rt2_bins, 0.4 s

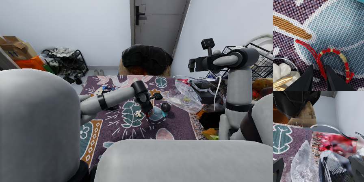R 551 -282 265, 82 -7 -57, 2 -99 16, 89. L 418 -11 13, 11 -28 -95, -94 -34 -1, 17. Base. Camera 65 58 551, 70 1 -72, 1 -100 0

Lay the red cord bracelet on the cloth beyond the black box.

0 128 128 128 128 128 128 2 128 128 128 127 129 128 255 128 128 128
